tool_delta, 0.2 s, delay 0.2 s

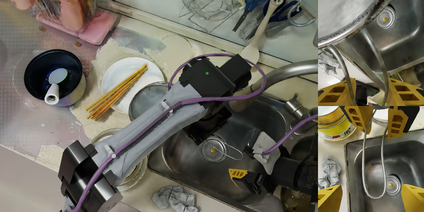R 192 621 106, -63 67 38, 55 4 84, 64. L 116 637 171, 17 98 -12, 81 -7 59, 30. Camera 809, 1 94 35, 100 -1 0

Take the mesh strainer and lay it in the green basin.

R510503517498505498501 L500500499500500500470
